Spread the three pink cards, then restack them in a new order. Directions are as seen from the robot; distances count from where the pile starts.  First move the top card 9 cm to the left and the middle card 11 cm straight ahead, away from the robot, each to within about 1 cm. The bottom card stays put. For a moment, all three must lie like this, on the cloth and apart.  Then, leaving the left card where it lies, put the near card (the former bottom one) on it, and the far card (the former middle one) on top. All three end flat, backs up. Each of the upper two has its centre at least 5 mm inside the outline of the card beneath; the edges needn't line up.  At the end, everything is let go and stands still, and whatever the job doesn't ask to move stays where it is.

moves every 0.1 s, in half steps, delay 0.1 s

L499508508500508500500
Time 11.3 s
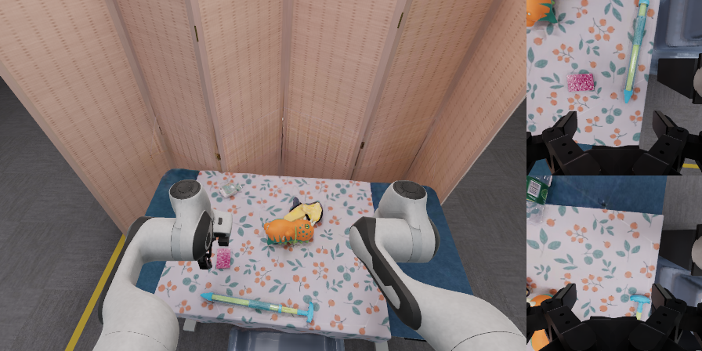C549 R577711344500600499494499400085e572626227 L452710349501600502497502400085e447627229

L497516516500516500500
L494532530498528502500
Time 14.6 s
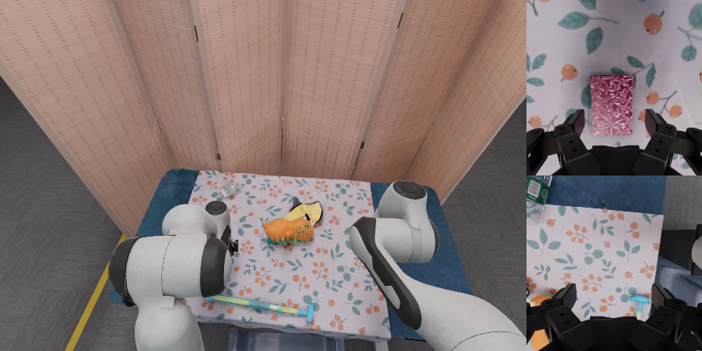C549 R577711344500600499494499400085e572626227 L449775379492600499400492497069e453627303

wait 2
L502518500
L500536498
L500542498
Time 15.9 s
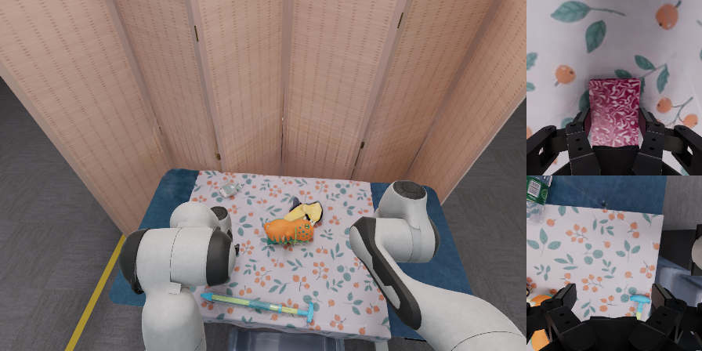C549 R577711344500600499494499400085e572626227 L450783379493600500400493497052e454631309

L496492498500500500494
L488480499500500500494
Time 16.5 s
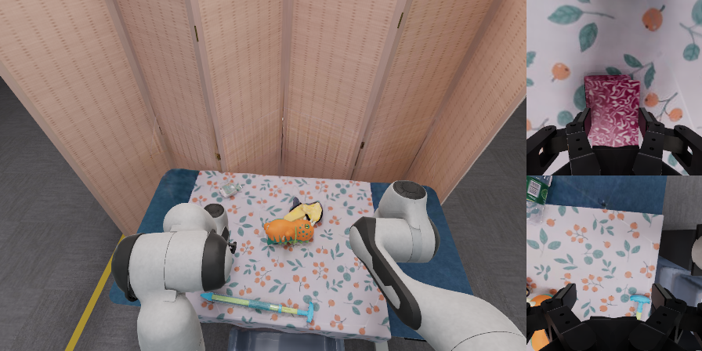C549 R577711344500600499494499400085e572626227 L447778379493600500400493496052e452628306

hold
hold
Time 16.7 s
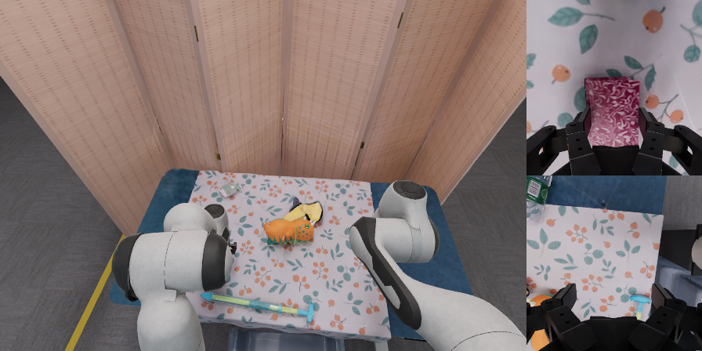C549 R577711344500600499494499400085e572626227 L448779379493600500400493497052e452628306

hold
L474492502500500498490
L450486503500500496490
L416494506499500492490
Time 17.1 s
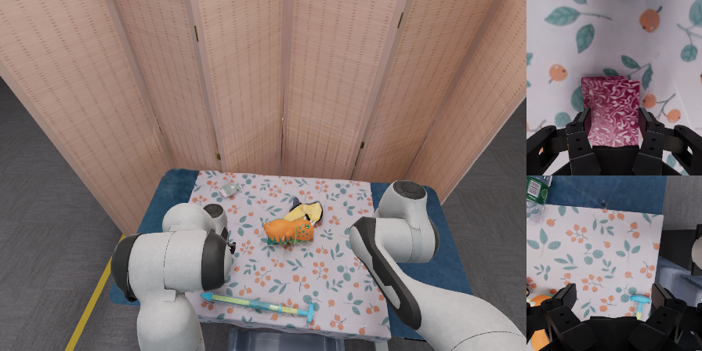C549 R577711344500600499494499400085e572626227 L442778379494600500400494496052e450628305

L408506506499502490490
L428522507499502492490
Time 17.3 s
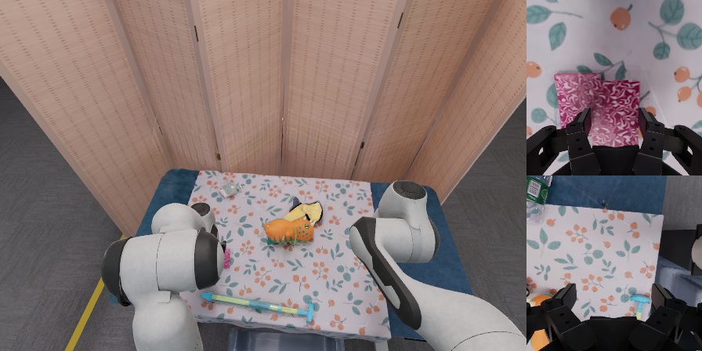C549 R577711344500600499494499400085e572626227 L435777379496600500400496496052e448628305

L454528507500500494490
L492526507
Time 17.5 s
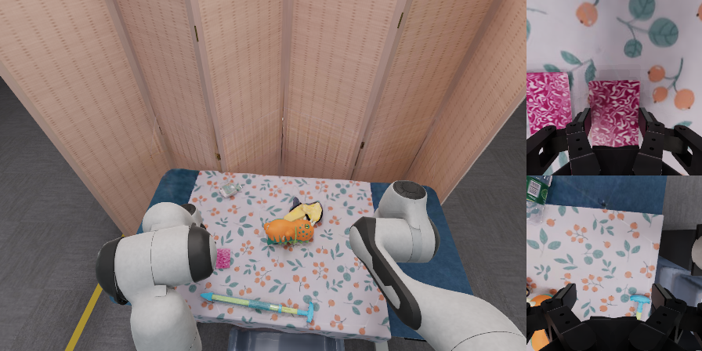C549 R577711344500600499494499400085e572626227 L427780380499600500400499497052e444630308

L500522504
L500510502502502500517
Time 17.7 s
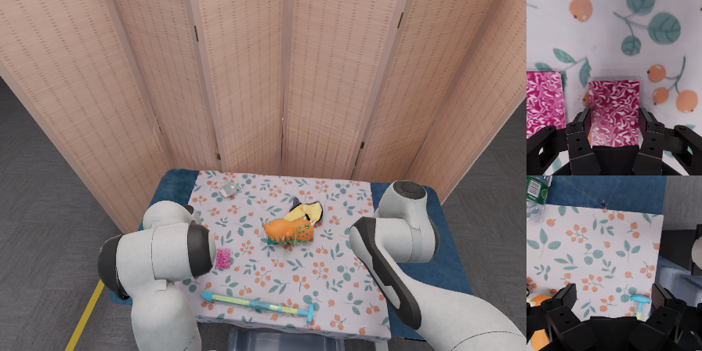C549 R577711344500600499494499400085e572626227 L427782380500600499400500497052e444631310

L500504502500500500517
L500502500500500500516
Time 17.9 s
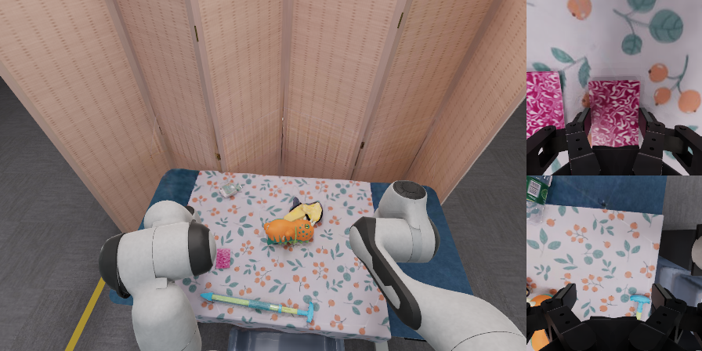C549 R577711344500600499494499400085e572626227 L427783380499600500400499497058e444632311

L502502500500500498507e490500499
Le490500499
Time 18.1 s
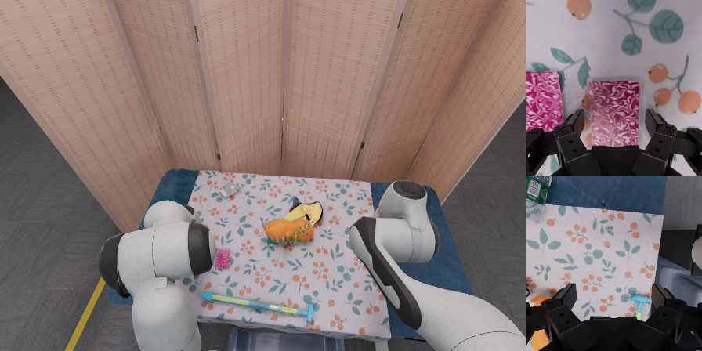C549 R577711344500600499494499400085e572626227 L427783380500600500400500497069e443632311

hold
hold
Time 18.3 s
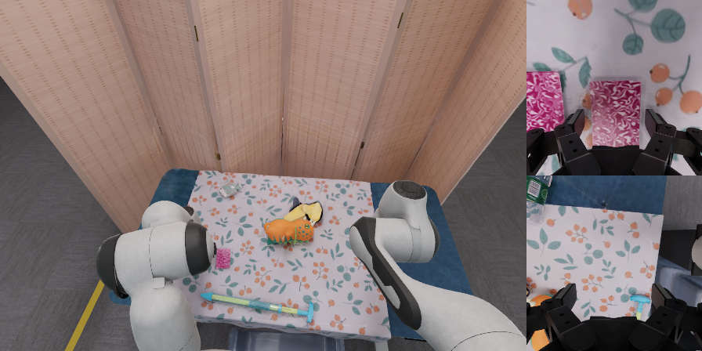C549 R577711344500600499494499400085e572626227 L427784380500600500400500497069e442632311

hold
hold
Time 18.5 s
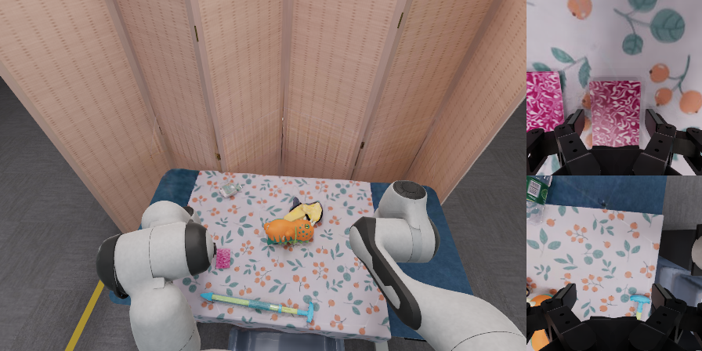C549 R577711344500600499494499400085e572626227 L427784380500600500400500497069e442632311

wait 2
L498486500
L498474500
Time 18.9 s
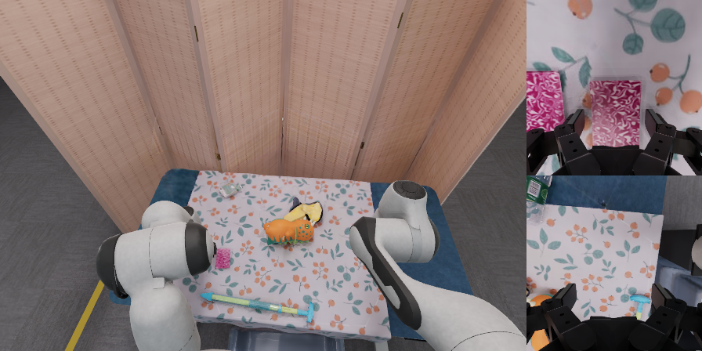C549 R577711344500600499494499400085e572626227 L427783381500600500400500497069e442632311

L520462497
L542462493498500502500
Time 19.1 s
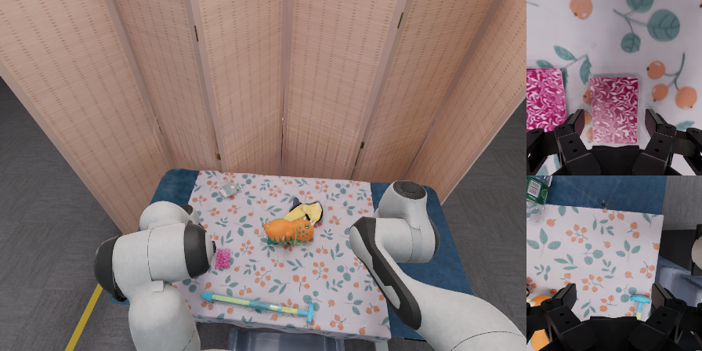C549 R577711344500600499494499400085e572626227 L427780381500600500400500497069e443630308

L570470491498500504500
L578478493500500506500
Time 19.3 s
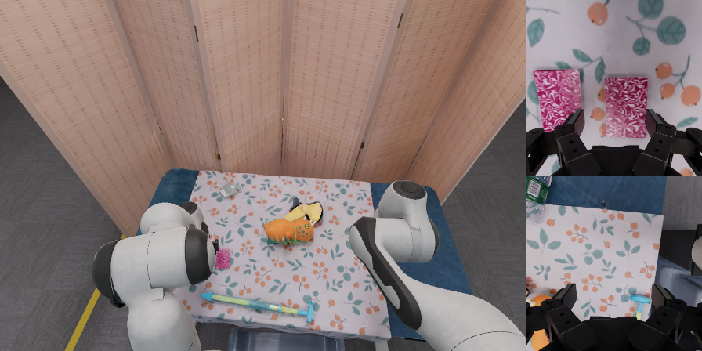C549 R577711344500600499494499400085e572626227 L435775380499600500400499497069e446628304

L570492491
L560502492500500504500
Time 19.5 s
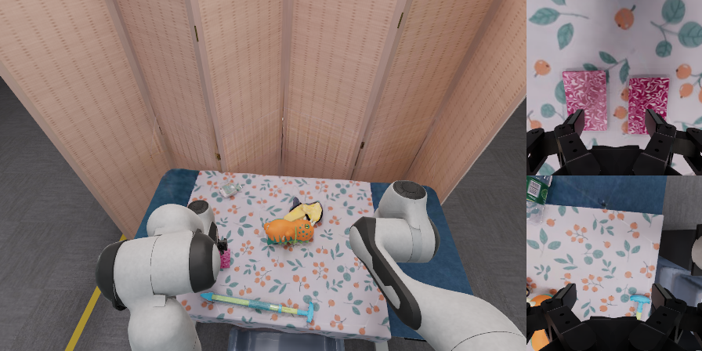C549 R577711344500600499494499400085e572626227 L443774380497600500400497497069e448627303

L540506495
L530506498
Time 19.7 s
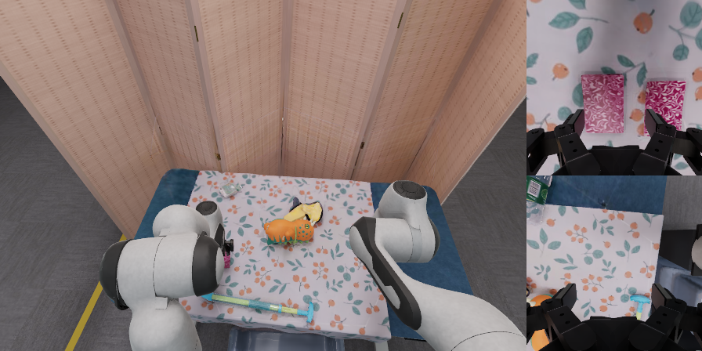C549 R577711344500600499494499400085e572626227 L447774379497600500400497497069e449627302

L512504499
hold
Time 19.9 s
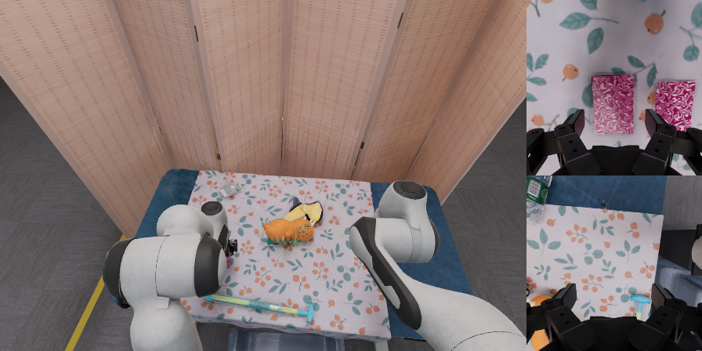C549 R577711344500600499494499400085e572626227 L449775379496600500400496497069e450627302

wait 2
L498520500
L496540500
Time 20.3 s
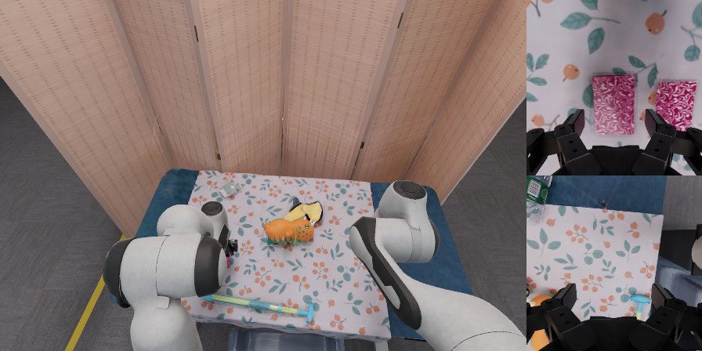C549 R577711344500600499494499400085e572626227 L449775379496600500400496497069e450627303

L496546500
L500536502
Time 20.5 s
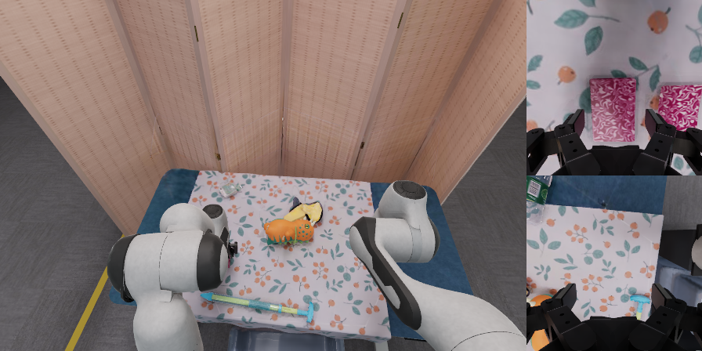C549 R577711344500600499494499400085e572626227 L449780378496600500400496497069e451629306

L502514504
L502508502
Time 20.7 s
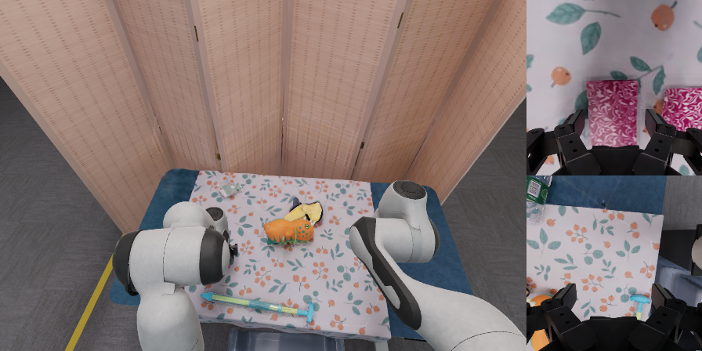C549 R577711344500600499494499400085e572626227 L449783379496600500400496497069e451630309

L500504502500500500477
L500502502500500500477
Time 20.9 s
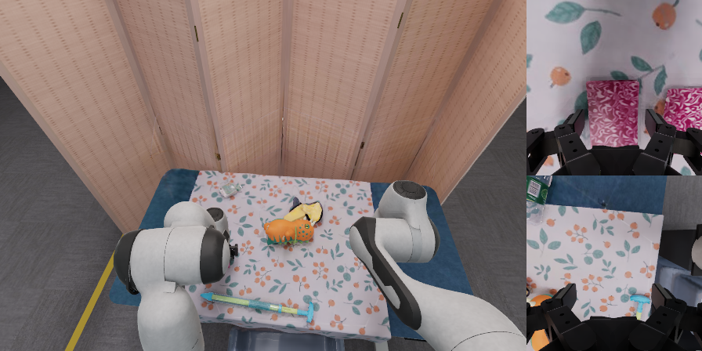C549 R577711344500600499494499400085e572626227 L449784379496600500400496497067e451631310

L500498502500498500481
L498500498498498500491
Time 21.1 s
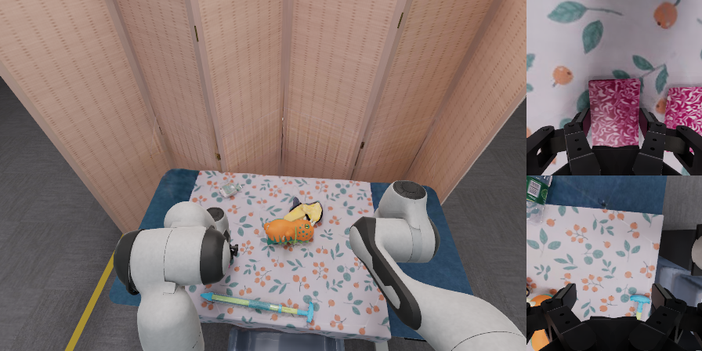C549 R577711344500600499494499400085e572626227 L449783379496600500400496497054e451631309

L500494498498500500494
L500488498498500500494
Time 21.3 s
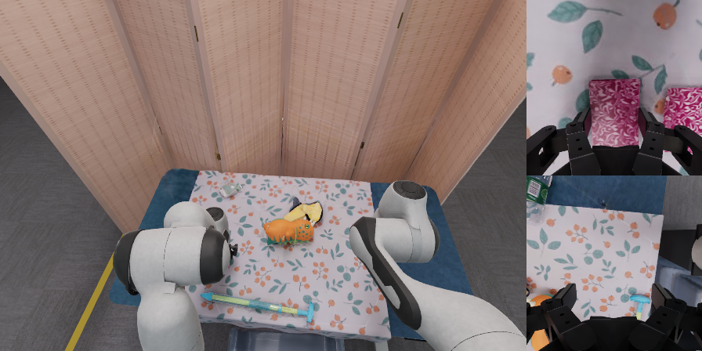C549 R577711344500600499494499400085e572626227 L449783379496600500400496496052e451630309

L500480506500500500494
L501478514
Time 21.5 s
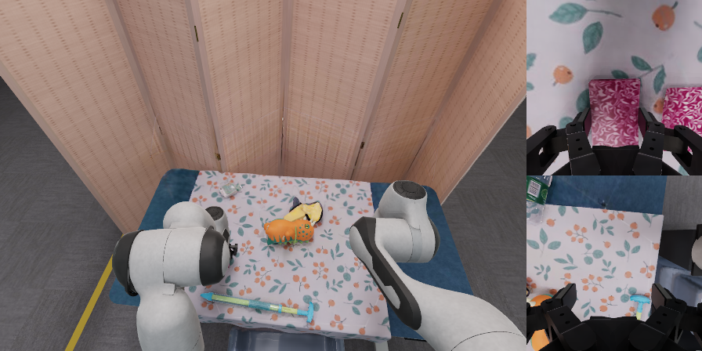C549 R577711344500600499494499400085e572626227 L449782379496600500400496496052e451630308

L501488512
L500498504
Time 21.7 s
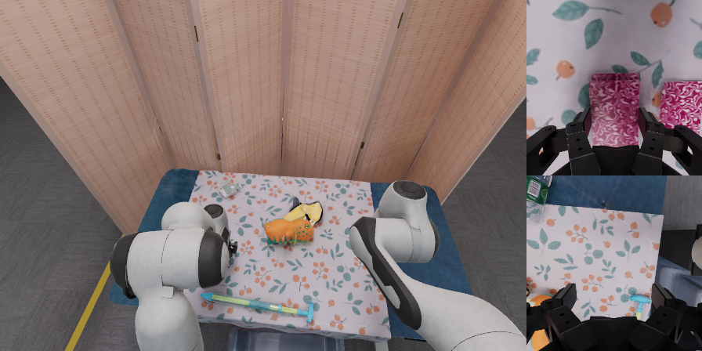C549 R577711344500600499494499400085e572626227 L449780380496600500400496496052e451629307

hold
hold
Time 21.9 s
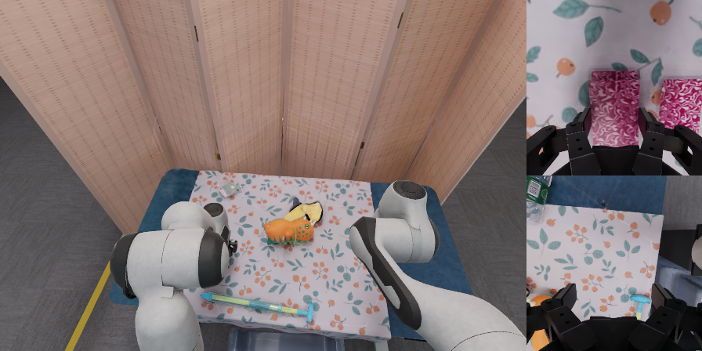C549 R577711344500600499494499400085e572626227 L449780381496600500400496496052e451629307

hold
hold
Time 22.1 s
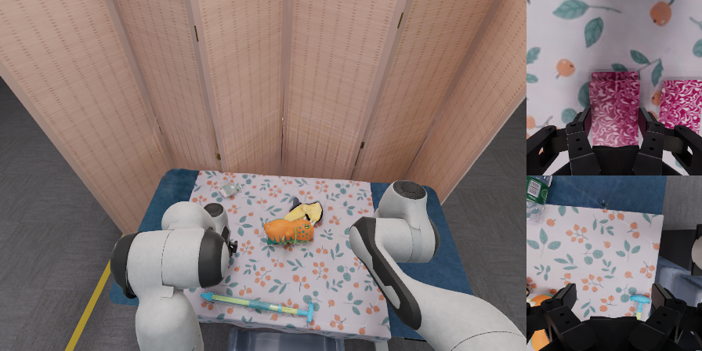C549 R577711344500600499494499400085e572626227 L449780381496600500400496496052e451629307

L504488532
L506476562500502498490
L511488601498500496490
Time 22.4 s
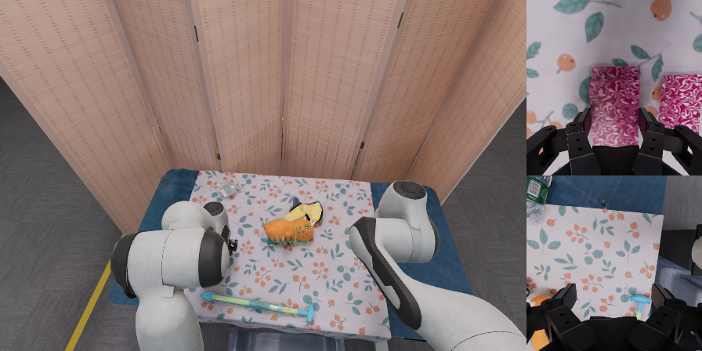C549 R577711344500600499494499400085e572626227 L449777387496600501400496497052e451630309

L512510615498500494490
L509530596
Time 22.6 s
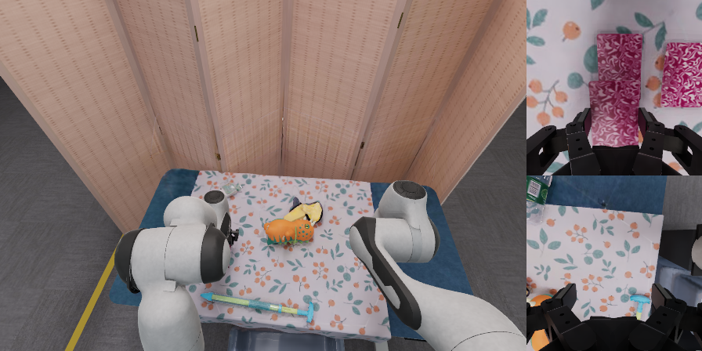C549 R577711344500600499494499400085e572626227 L450777395497600501400497497052e451633312

L506528564498500496490
L504518522
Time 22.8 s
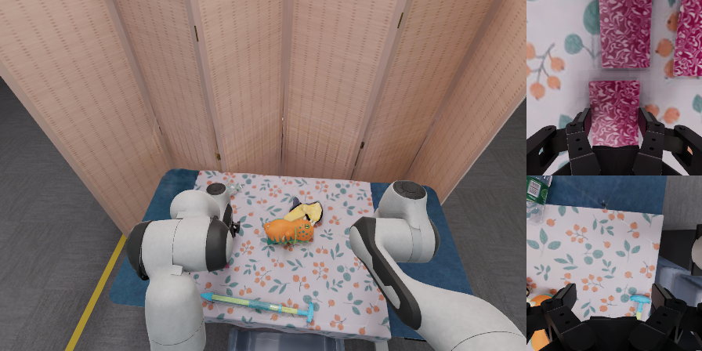C549 R577711344500600499494499400085e572626227 L451780404498600500400498497052e451638319

L500518506
L500514498500500498517
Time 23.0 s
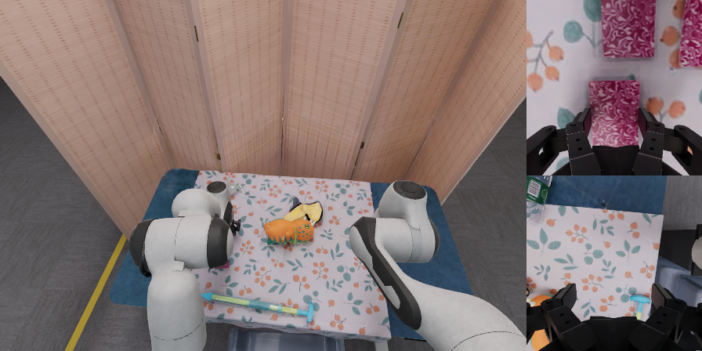C549 R577711344500600499494499400085e572626227 L451782406499600500400499497052e451640322

L502506500502500498517
L502502500500500498516
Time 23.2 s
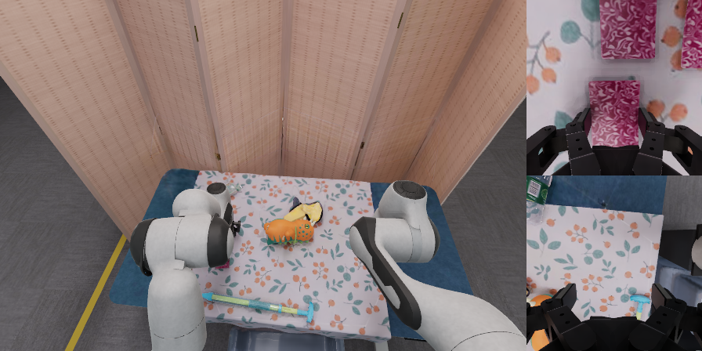C549 R577711344500600499494499400085e572626227 L451783406499600500400499497058e451640322

L502500500500500500507
hold
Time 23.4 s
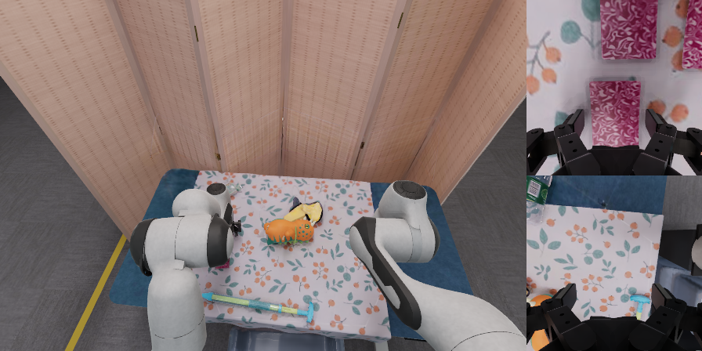C549 R577711344500600499494499400085e572626227 L451783406499600500400499497069e451641322

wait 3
L500488500
L500474500
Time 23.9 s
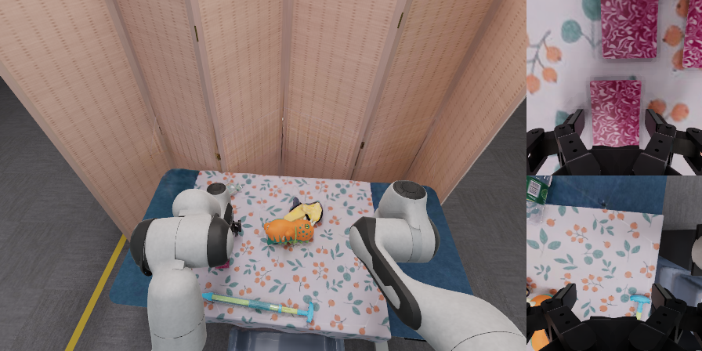C549 R577711344500600499494499400085e572626227 L451783406499600500400499497069e451640322

L498462472
L496462446
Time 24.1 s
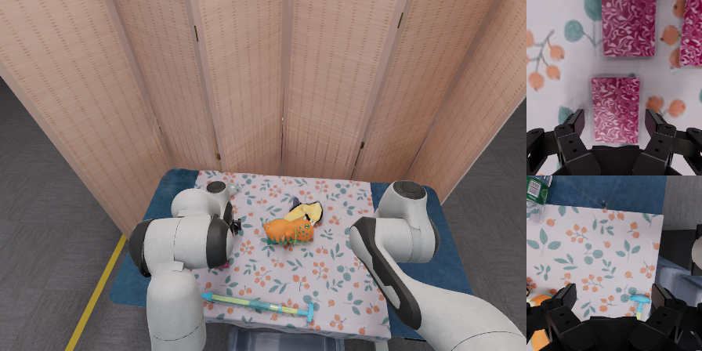C549 R577711344500600499494499400085e572626227 L452780406499600500400499497069e451639320

L492470412
L491476404
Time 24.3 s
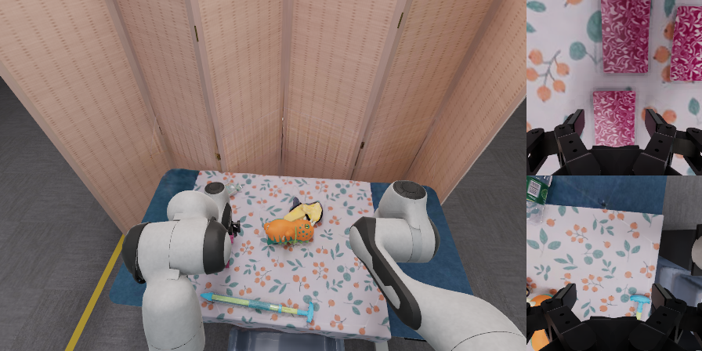C549 R577711344500600499494499400085e572626227 L451775397499600500400499497069e450633313

L491490406
L492502420
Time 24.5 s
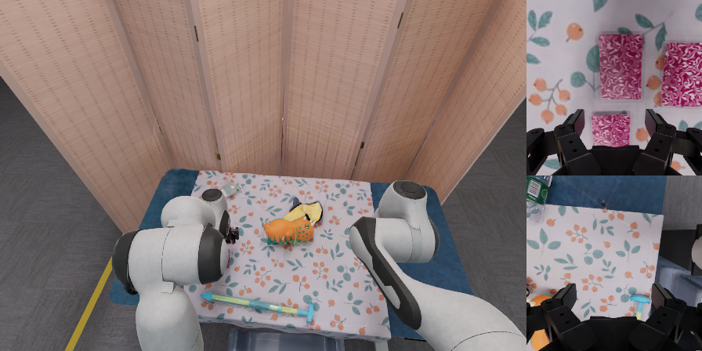C549 R577711344500600499494499400085e572626227 L450774389499600500400499496069e450630308

L494508446
L495506464
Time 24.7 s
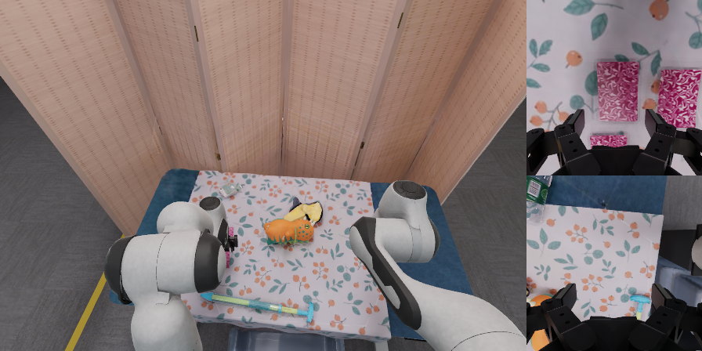C549 R577711344500600499494499400085e572626227 L450775382499600500400499496069e450628304

L497498486
L498498494
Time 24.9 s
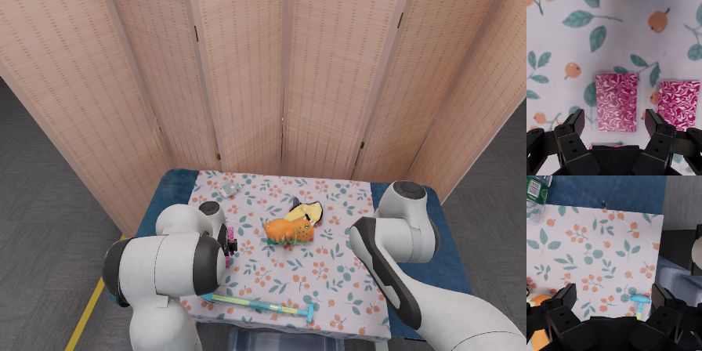C549 R577711344500600499494499400085e572626227 L449775379499600500400499496069e450627303

hold
hold
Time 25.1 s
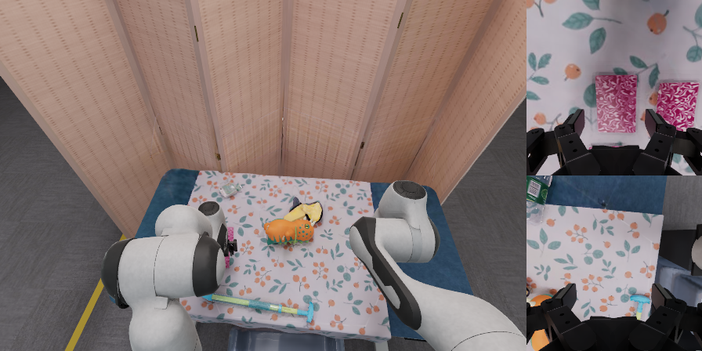C549 R577711344500600499494499400085e572626227 L449775379499600500400499497069e450627303

hold
L496520498
L494540498
L496548500
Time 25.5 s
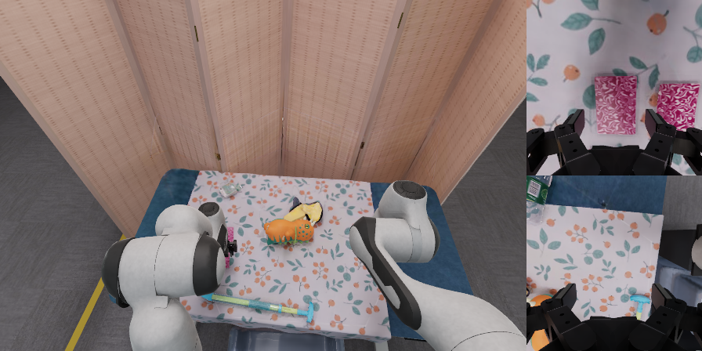C549 R577711344500600499494499400085e572626227 L449777378499600500400499497069e450627304

L500538502
L502516504
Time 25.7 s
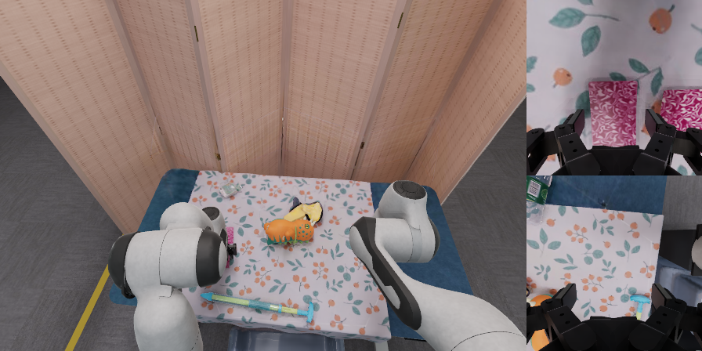C549 R577711344500600499494499400085e572626227 L448782378499600500400499497069e450630308

L500510502
L500504502500500498477
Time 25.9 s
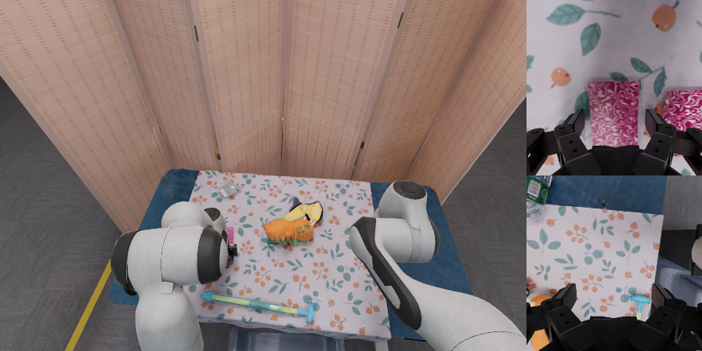C549 R577711344500600499494499400085e572626227 L449783378499600500400499497069e450631309

L500502502500500498477
L502500502500500498481
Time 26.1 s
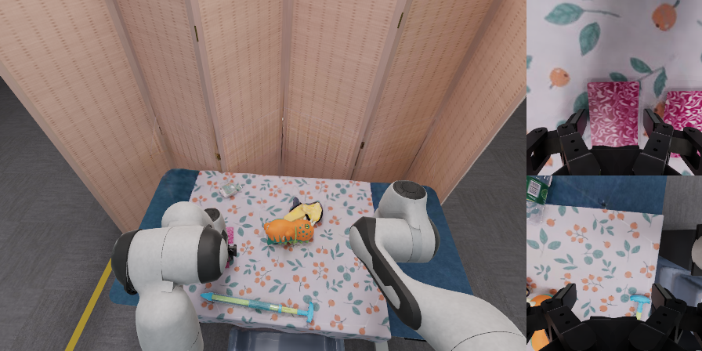C549 R577711344500600499494499400085e572626227 L449784378499600500400499497060e450631310

L500504500498498500491
L498498500498500500494
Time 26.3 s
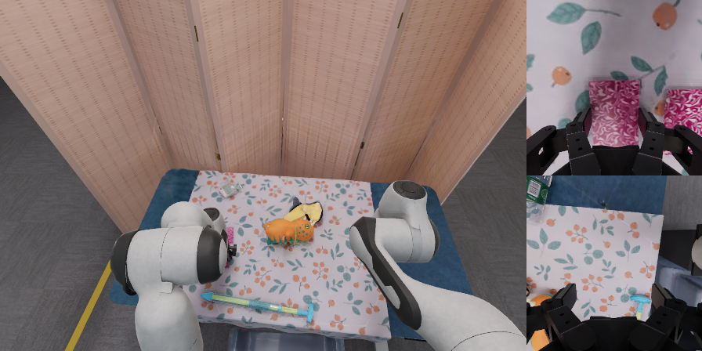C549 R577711344500600499494499400085e572626227 L449783379500600500400500497052e449631309

L500492500498500500494
L492480501500500500494
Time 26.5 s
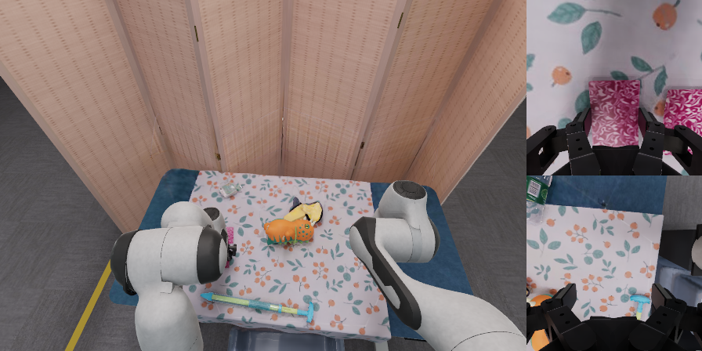C549 R577711344500600499494499400085e572626227 L449783379500600500400500497052e449630309

L484470501
L486478497
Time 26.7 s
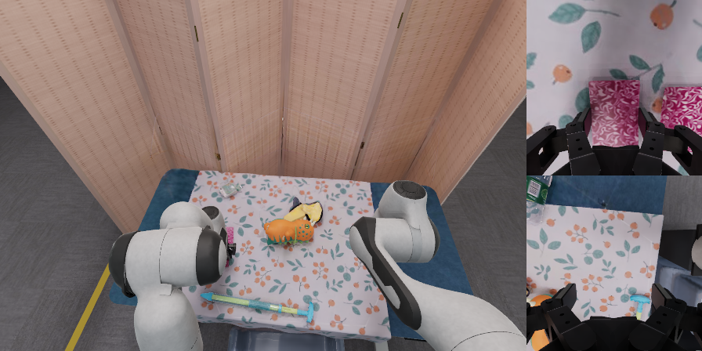C549 R577711344500600499494499400085e572626227 L448781379500600500400500496052e449630308

L494494496
L504504498
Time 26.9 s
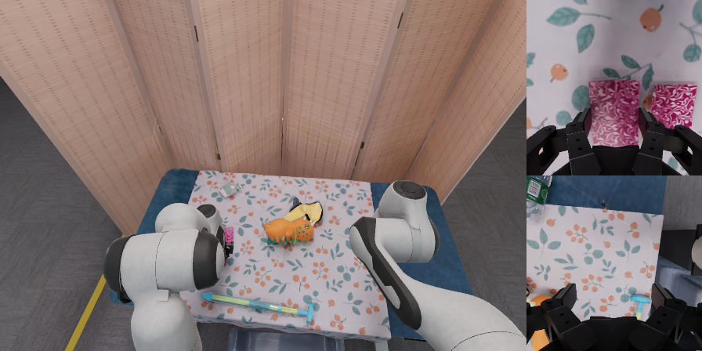C549 R577711344500600499494499400085e572626227 L446779379500600500400500496052e449628306

L502502500
L502500502
